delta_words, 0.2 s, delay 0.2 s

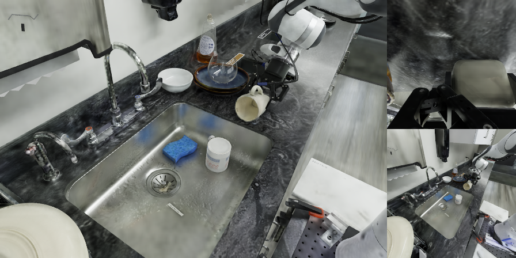R 266 527 771, -43 75 -50, 75 -1 -66, 70. Camera 554, 3 65 76, 100 -5 0

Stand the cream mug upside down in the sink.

R right 1 up 2 near 4 tipaway 1 close 41
